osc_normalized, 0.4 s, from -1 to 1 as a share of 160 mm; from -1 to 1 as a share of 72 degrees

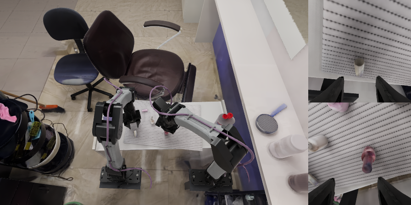R 238 2 113, 12 10 -99, -42 -89 -14, 49. L 256 180 56, -36 -10 -93, 27 -96 0, 38. Camera -82 35 974, 47 3 -88, 3 -100 -2

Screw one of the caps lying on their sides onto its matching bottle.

[0.003, 0.001, 0.001, 0.002, -0.004, 0.001, -0.12, 0.001, -0.002, -0.004, 0.002, -0.001, 0.000, 0.16]
